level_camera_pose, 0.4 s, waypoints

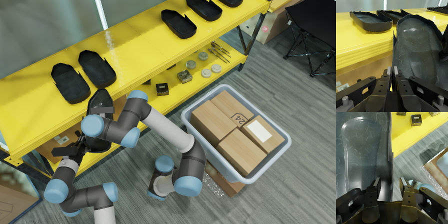R -265 911 466, -3 90 43, 100 0 7, 35. L -397 928 411, -1 43 90, 100 -8 5, 4. Camera 1503, 0 86 52, 100 0 0
R434728366497590543600500507035 L401732353499543590600492505004

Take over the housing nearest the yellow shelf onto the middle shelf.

R445716369506586551599490504035 L401732353499543590600492505000
